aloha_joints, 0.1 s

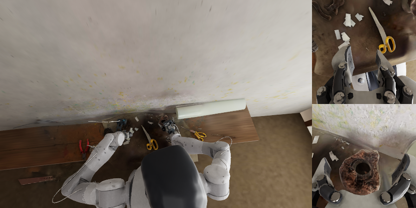R joints -54 -54 -6 -83 -16 38 -30, 475 -75 102, 91 32 -26, 33 -94 1, 125. L joints 81 -36 -57 -119 23 32 -60, 367 220 206, 34 -25 -91, -12 -97 22, 44. Camera 66 23 1395, 40 -3 -91, -11 -99 -2
[1.417, -0.623, -1.002, -2.086, 0.396, 0.558, -1.046, 0.35, -0.948, -0.944, -0.104, -1.446, -0.278, 0.658, -0.519, 0.99]

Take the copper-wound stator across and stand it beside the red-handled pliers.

[1.417, -0.623, -1.002, -2.086, 0.396, 0.558, -1.046, 0.36, -0.980, -1.002, -0.093, -1.355, -0.264, 0.641, -0.545, 1.00]
